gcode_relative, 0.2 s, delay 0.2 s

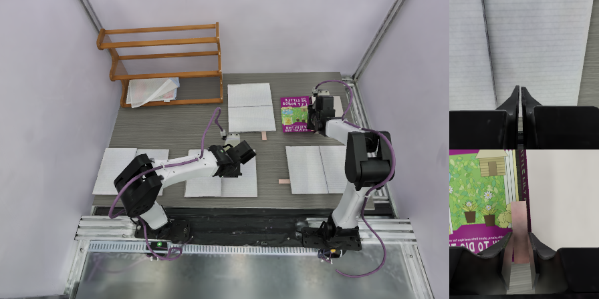R 475 -287 41, 70 -9 -71, -5 -100 8, 17. L 222 57 68, 49 -4 -87, 2 -100 5, 0. Camera -154 23 949, 47 7 -88, 6 -100 -5

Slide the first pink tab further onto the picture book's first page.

T1 G91 G1 X1.1 Y-4.4 Z-5.6 A0.7 B3.0 C1.1 S11.2
